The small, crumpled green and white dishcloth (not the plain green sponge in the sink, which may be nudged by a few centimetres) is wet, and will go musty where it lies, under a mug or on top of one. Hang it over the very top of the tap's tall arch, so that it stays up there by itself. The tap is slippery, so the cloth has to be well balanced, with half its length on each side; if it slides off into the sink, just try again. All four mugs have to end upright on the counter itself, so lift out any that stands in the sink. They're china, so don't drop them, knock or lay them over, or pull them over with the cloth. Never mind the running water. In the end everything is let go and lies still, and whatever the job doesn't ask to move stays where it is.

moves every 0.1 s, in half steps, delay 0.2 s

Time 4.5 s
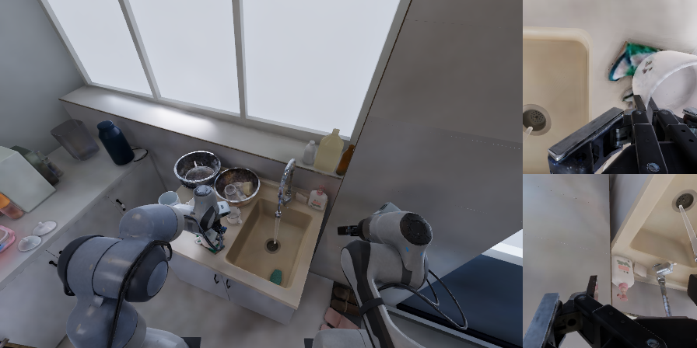C546 R585686353500588547400500500088e569644204 L446758388501600499406501535007e423621296

L496444496
L495440494
L495446494
L496456493
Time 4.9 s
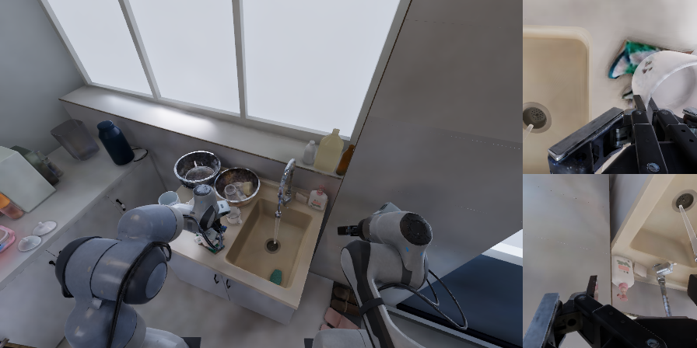C546 R585686353500588547400500500088e569644204 L446756388501600500406501535007e423621295

L496466493
L496472493
L496474493
L496474493
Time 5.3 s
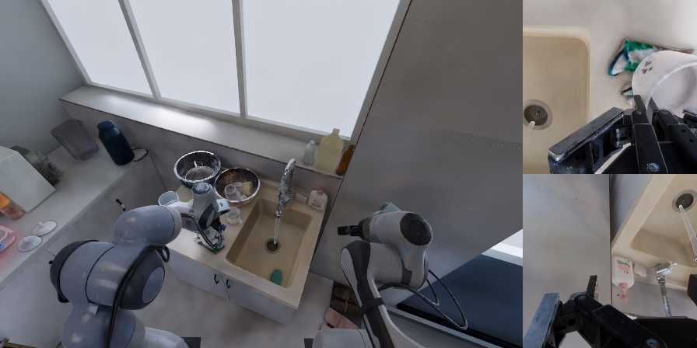C546 R585686353500588547400500500088e569644204 L446753388501600501406501535007e422620293

L496474496
L497478500
L499486501
L500496503
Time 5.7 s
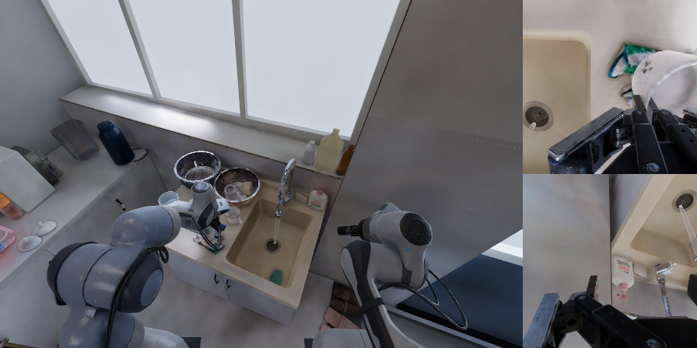C546 R585686353500588547400500500088e569644204 L445751387501600500406501535007e422620291

L500504503
L500508503
L500508503
L500508503
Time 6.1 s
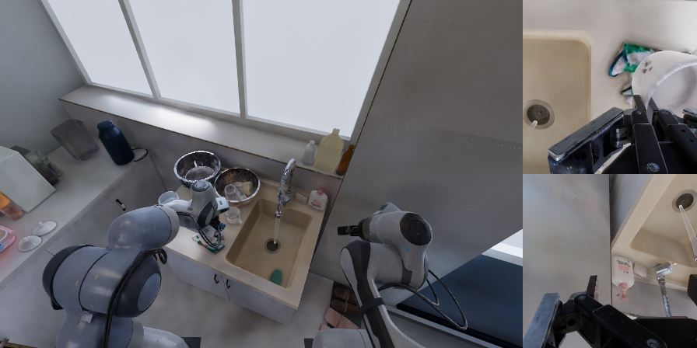C546 R585686353500588547400500500088e569644204 L445749387500600500406500535007e422619289

L498508504
L500508503
L500508503
L501506504
L500502506
L501500507
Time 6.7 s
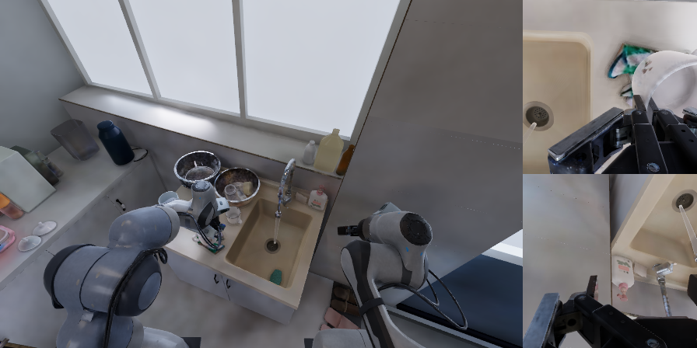C546 R585686353500588547400500500088e569644204 L445750386500600499406500535007e422619290

L501498507
L501496507
L487500512
L472502514
L441508521
